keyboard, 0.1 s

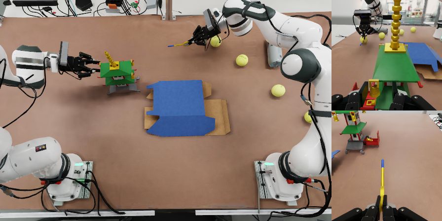R 128 927 769, -82 56 -14, -16 1 99, 7. L -356 857 563, 94 34 9, 10 0 -99, 45. Camera 1039, -1 94 35, 100 1 0

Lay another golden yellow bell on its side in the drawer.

R> x7 L> d1 f1
